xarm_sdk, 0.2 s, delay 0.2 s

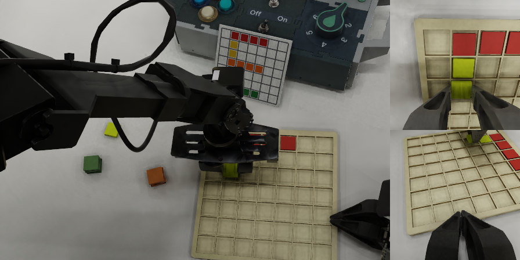R 190 -93 18, 23 81 -54, 96 -28 -1, 0. L 269 69 24, 1 -1 -100, -5 -100 1, 22. Camera 0 4 729, 42 16 -89, 7 -99 -14
right.set_servo_cartesian([190.2, -92.9, 18.4, -178.6, -57.0, 72.4])
right.set_gripper_position(0)
left.set_servo_cartesian([269.3, 69.1, 24.3, 179.7, -0.5, -3.1])
left.set_gripper_position(272)

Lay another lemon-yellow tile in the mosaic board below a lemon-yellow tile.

right.set_servo_cartesian([190.2, -93.6, 15.6, -178.4, -56.2, 72.3])
left.set_servo_cartesian([265.3, 68.1, 20.0, 180.0, -0.3, -3.5])
left.set_gripper_position(148)
